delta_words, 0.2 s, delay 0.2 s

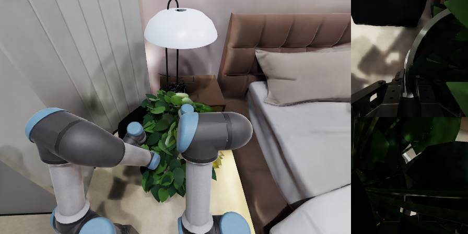R 30 942 679, -13 99 5, 95 11 29, 13. L -199 942 614, 2 96 28, 95 -10 28, 13. Camera 1187, 0 73 68, 100 0 0

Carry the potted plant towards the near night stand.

R right 35 away 6 cw 3 close 13 L right 31 down 2 away 14 cw 3 close 13
